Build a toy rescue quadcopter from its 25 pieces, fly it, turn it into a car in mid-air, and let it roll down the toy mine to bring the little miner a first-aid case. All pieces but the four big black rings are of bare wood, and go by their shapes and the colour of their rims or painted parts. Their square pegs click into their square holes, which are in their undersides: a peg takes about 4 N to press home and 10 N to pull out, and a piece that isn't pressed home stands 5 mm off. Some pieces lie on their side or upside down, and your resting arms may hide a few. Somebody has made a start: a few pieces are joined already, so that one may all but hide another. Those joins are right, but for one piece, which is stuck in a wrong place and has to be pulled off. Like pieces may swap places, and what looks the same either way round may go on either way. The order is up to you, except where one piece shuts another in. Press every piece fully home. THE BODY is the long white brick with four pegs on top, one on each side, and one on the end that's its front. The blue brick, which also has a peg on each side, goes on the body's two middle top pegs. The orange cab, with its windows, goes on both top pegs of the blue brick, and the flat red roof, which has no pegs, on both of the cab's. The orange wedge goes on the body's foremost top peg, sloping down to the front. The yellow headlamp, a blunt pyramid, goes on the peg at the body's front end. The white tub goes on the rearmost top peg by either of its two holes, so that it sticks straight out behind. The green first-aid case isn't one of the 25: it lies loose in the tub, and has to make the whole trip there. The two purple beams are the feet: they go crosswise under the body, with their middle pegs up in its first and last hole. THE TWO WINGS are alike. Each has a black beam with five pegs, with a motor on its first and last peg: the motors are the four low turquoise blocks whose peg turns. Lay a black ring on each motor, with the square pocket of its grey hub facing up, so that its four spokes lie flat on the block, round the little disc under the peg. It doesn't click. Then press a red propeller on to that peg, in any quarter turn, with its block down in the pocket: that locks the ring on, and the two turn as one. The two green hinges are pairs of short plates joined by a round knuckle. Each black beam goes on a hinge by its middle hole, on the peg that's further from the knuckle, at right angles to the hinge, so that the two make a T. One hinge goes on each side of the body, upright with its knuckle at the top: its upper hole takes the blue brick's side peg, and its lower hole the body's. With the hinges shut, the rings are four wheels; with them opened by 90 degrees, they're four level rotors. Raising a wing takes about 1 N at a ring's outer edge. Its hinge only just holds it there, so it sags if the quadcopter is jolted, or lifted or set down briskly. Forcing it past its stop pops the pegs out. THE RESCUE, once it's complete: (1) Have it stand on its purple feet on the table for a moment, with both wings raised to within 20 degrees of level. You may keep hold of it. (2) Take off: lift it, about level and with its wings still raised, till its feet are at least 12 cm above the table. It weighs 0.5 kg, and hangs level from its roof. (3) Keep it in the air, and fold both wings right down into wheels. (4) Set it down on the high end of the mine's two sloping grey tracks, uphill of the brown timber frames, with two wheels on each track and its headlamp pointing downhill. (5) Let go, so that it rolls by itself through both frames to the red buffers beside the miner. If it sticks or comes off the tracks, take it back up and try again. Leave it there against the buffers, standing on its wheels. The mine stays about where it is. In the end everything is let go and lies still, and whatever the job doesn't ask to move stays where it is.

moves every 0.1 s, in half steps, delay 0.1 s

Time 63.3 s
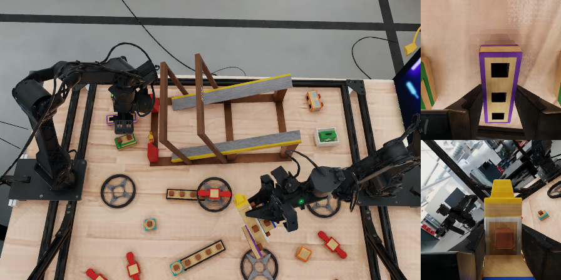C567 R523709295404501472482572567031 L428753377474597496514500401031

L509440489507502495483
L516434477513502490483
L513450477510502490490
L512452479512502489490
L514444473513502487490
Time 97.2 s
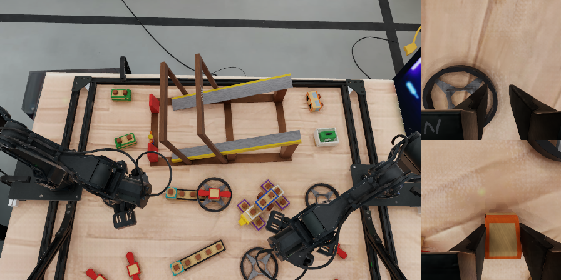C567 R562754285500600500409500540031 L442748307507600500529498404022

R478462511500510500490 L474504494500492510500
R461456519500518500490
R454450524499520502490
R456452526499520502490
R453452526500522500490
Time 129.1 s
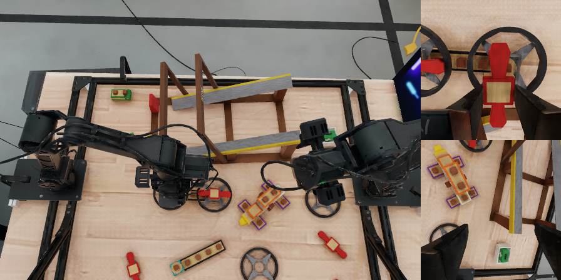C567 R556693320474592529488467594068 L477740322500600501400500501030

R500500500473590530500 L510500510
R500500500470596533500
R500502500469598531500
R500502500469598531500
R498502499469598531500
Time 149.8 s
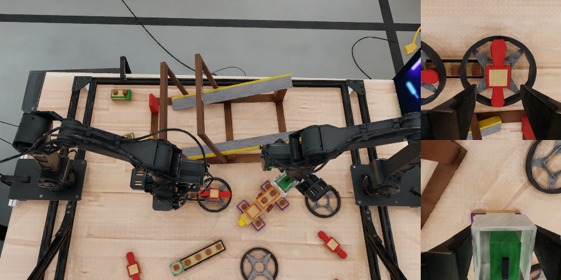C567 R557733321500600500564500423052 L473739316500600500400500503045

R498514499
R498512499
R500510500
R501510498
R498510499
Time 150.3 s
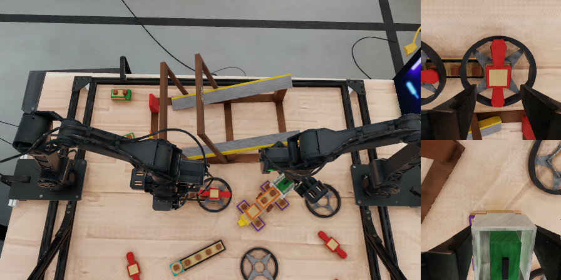C567 R557736321500600500564500423052 L473739316500600500400500503045

R498508499
hold
hold
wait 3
R500504500
R502508501
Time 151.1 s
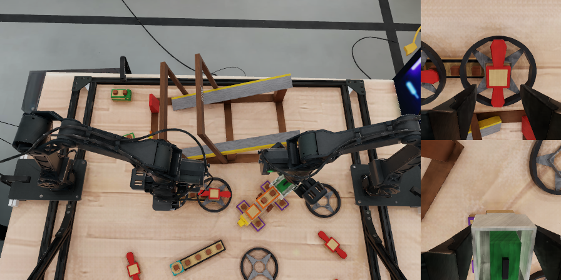C567 R556737320500600500564500423052 L473739316500600500400500503045

R502510501
R500510500
R500510500
R500510500
R500506500
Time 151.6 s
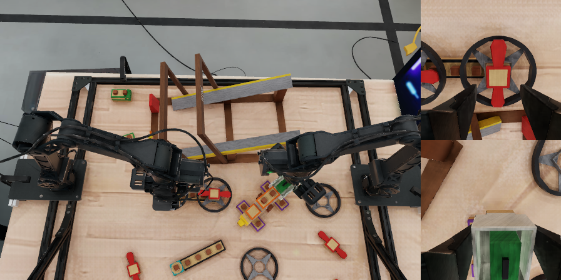C567 R556740321500600500563500423052 L473739316500600500400500503045

hold
hold
hold
R503506500
R503508500
R504512498
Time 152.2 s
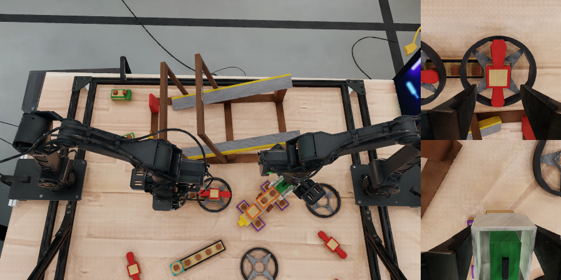C567 R556741321499600500563501423052 L473739316500600500400500503045

R503508500
R503504500
R500498500
R497492500
R497492500
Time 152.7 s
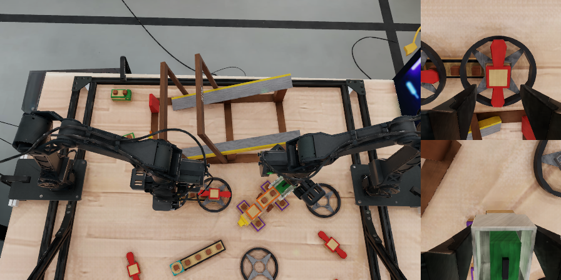C567 R557741321500600500563500423052 L473739316500600500400500503045

R497496500
hold
hold
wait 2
R500498500498500499516
R500498500498500499516
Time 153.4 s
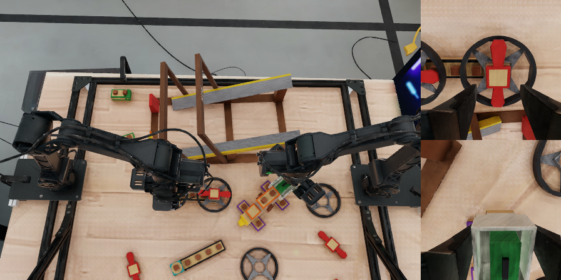C567 R556740321500600500563500423053 L473739316500600500400500503045

R500500500500500500513
hold
hold
hold
hold
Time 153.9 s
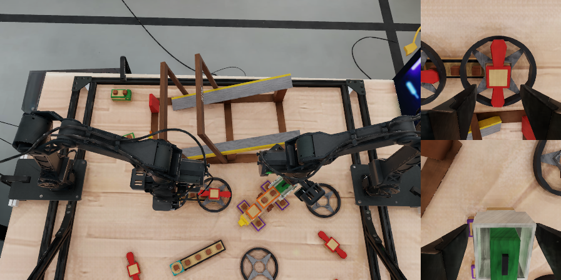C567 R556740321500600500563500423066 L473739316500600500400500503045

R500484500
R500468500
R500434500
R501412498
R503426477499494502480
R510454456497488503480
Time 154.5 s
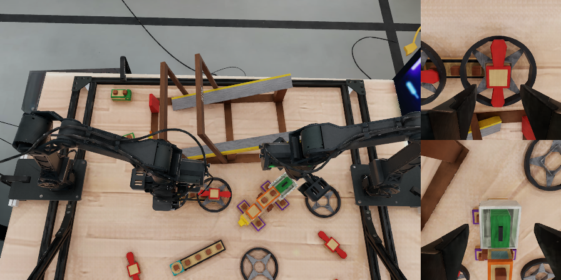C567 R557726320500600500565500424060 L473739316500600500400500503045

R511490439496484507487
R511512434496484507500
R513528431495484506500
R507516457497490503500
R509516458496488502500
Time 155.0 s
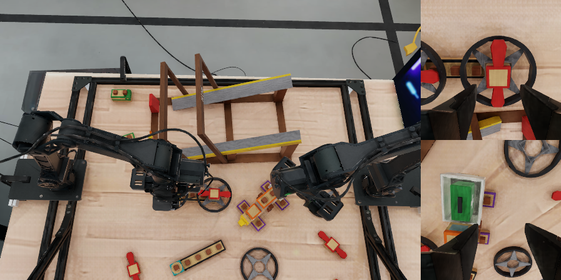C567 R559727304495600496574501433047 L473739316500600500400500503045

R510520444495486503500
R516528430493482505500
R507516457496490505500
R507514457496490505500
R509518445493486505500
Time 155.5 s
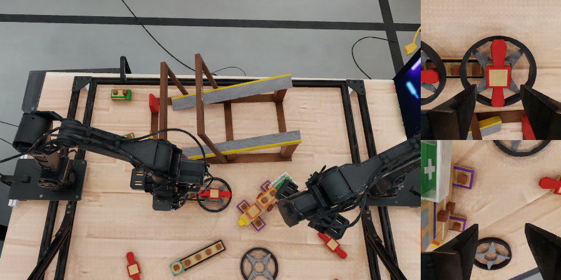C567 R562732293493599492581501441047 L473739316500600500400500503045

R515526432495482503500
R506516458496490502500
R509516458496490502500
R512522445495486503500
R515528429493480505500
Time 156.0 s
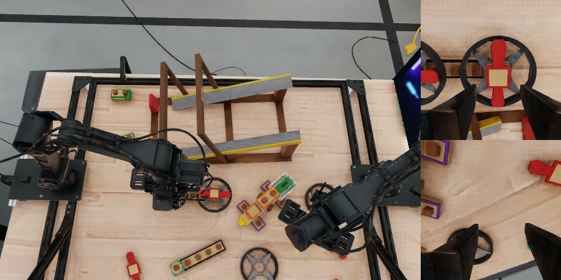C567 R565737279491599487588501452047 L473739316500600500400500503045

R507516457496490502500
R509514458494490501500
R510522444493486502500
R514526436493482502500
R507516457494488501500
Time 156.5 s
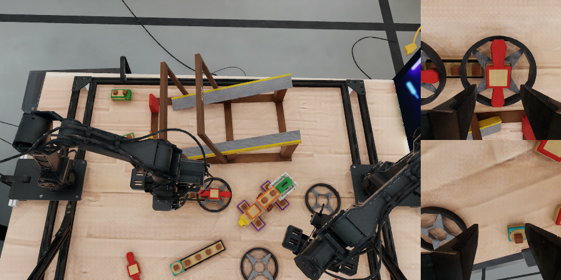C567 R567742267491598481592501462047 L473739316500600500400500503045

R506512468497492500500
R504512467497492500500
R507512467496492502500
R504508473496494502500
R505508478497494500500
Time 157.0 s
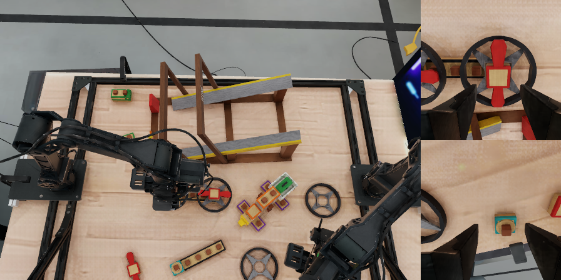C567 R569745258492597477595501469047 L473739316500600500400500503045

R502506481
R503504487498496499500
R502502488
R502504488
R502504488499498502500
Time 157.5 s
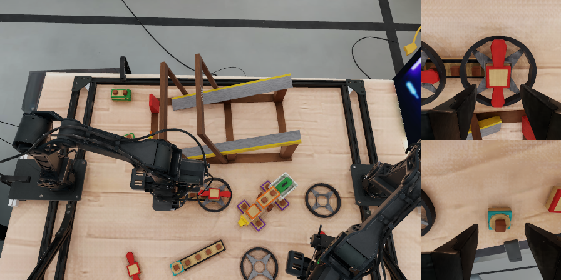C567 R570747254494597476596499472047 L473739316500600500400500503045

R502504488497496500500
R502504494
hold
hold
hold
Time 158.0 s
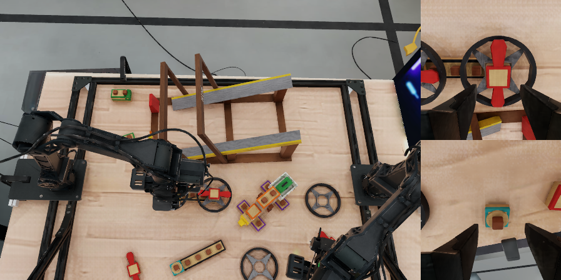C567 R570747253494597475596499473047 L473739316500600500400500503045

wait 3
R498514496 L477480502501500493500
R498526493 L455460504499500486500
R496530492500500503500 L445450507498500483500
R496532492 L447450505498500483500
R498532490 L447450505498500483500
R496532492 L447450505497500482500
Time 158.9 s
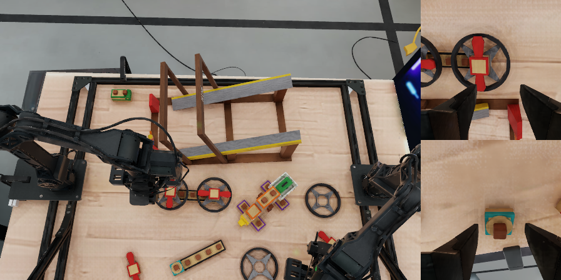C567 R569753251493597475597500474047 L462729317512599500401512503045

R498520496 L447450505497500482500
R501506498 L447452505498500483500
L447450505500500482500
R502502501500500500466 L466470503499500489500
R500500500500500500466 L489490501
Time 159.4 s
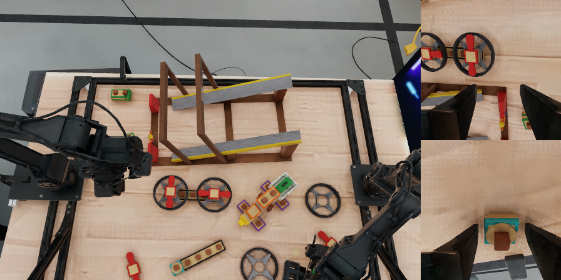C567 R569757250493597475597500474036 L449716318528596498404528503045

R500500500500500500477
R500500500500500500483
R499500502500502500483
R499500502500500500483
R496476502500502500490
R492452504
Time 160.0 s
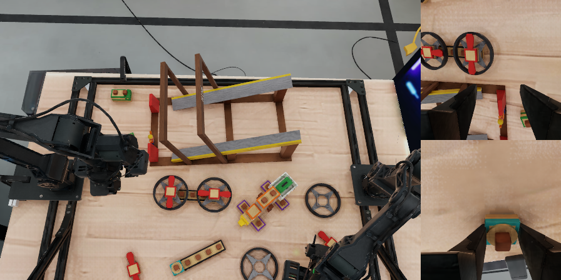C567 R569756250493596475596500473031 L449716318528596498404528502045

R465458510499512502490
R442480523500520500490
R427490525500526500490
R458496517501516498490
R458494517500516500490
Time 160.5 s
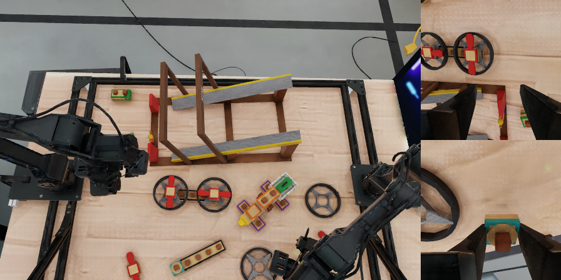C567 R557749255489597476591500459031 L449716318528596498404528502045

R445494519500520500490
R427494528500526500490
R453496516500516500490
R455496517498516499490
R441494521500522500490
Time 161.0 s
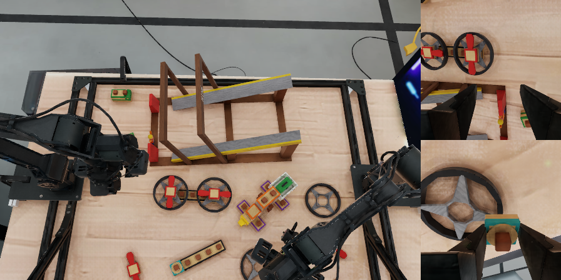C567 R546748258486597478585500447031 L449716318528596498404528502045

R429492527500526500490
R453494516500516500490
R455496517498516499490
R442494520498522499490
R429492527500526500490
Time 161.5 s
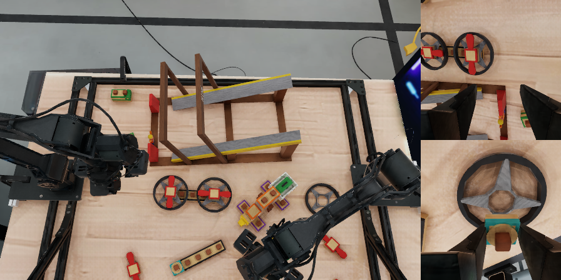C567 R530747264482597481573500431031 L449716318528596498404528502045

R452494517500516500490
R455494517500516500490
R442496520498522499490
R433494525500524500490
R452494517500518500490
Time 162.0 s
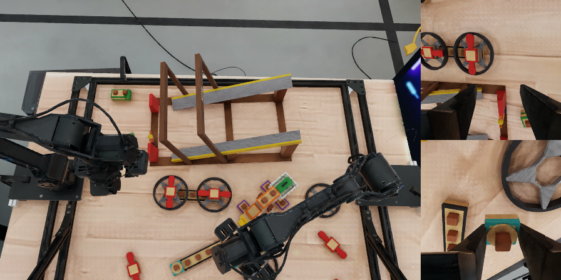C567 R515746269479597484559500419031 L449716318528596498404528502045

R463496513500514500490
R464498515500514500490
R466496513500512500490
R471496510500510500490
R478500508500508500490
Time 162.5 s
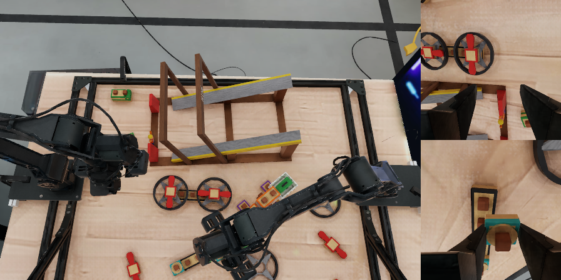C567 R507745272478597487551500414031 L449716318528596498404528502045

R482498506500506500490
R486500507498504499490
R489500507498504499490
R489500504
R490500502500504500490
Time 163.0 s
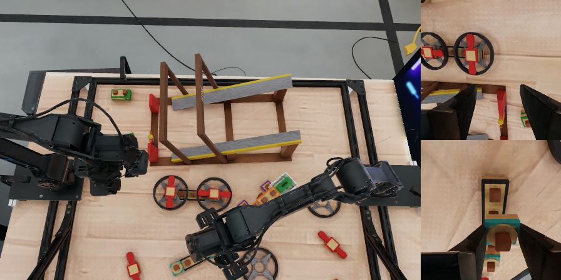C567 R503745274477597488547500412031 L449716318528596498404528502045

R490500502
R493500502500504500490
R495500503
hold
hold
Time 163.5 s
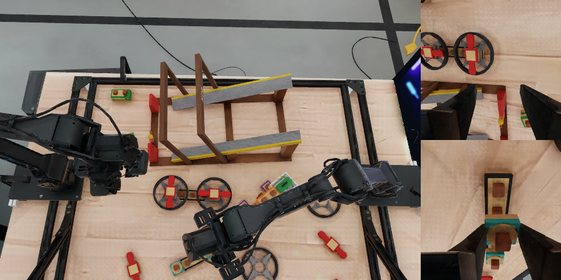C567 R501745274477597488545500411031 L449716318528596498404528502045

hold
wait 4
R509506505
R518514507
R521518509
R512510507
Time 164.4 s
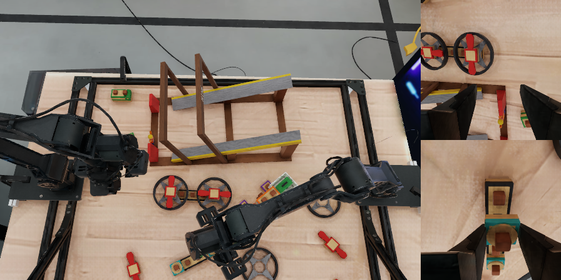C567 R504747275477597488545500411031 L449716318528596498404528502045

R509506505
R509506505500500497490
R512508505
R507506504
R509508505
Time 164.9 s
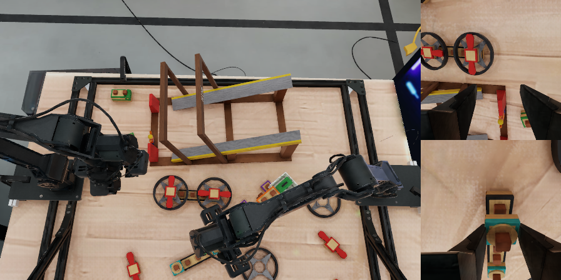C567 R506748277478597489545500410031 L449716318528596498404528502045

R506506505
R509506505
R506504502
hold
hold
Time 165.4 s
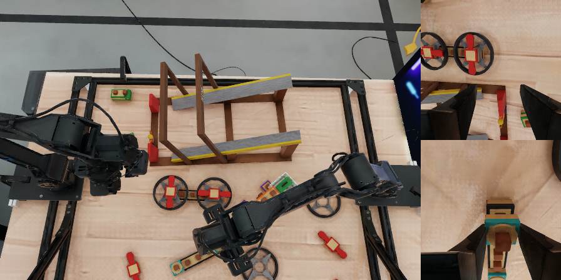C567 R508749278478597489544500410031 L449716318528596498404528502045

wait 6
R501506498
R501510496
R501512498
R500506500
R502508501
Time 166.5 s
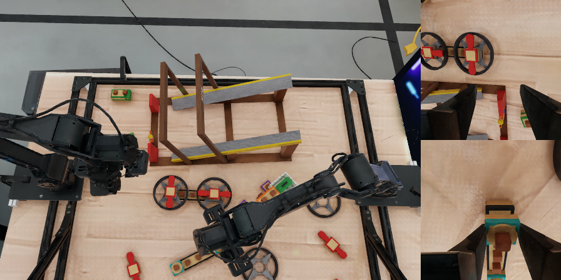C567 R508751277478597489545500411031 L449716318528596498404528502045

R501510498
R501512498
R500508500
R500504500
R502506501
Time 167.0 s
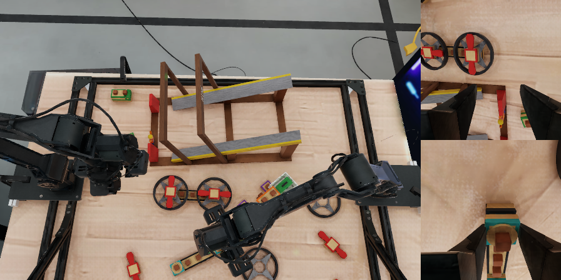C567 R508752277477597489545500411031 L449716318528596498404528502045

R503506500
R502504501
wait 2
R502508501
R503512500
R506516502
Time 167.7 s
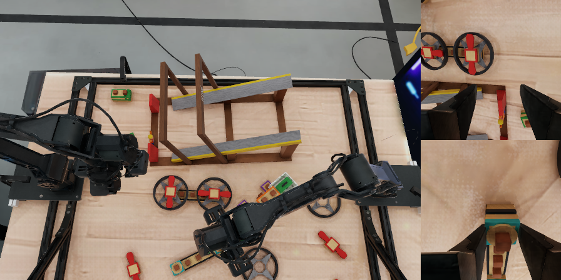C567 R508753277477597488545500411031 L449716318528596498404528502045

R506516502
R506514502
R503510503
R499498502
R494484498
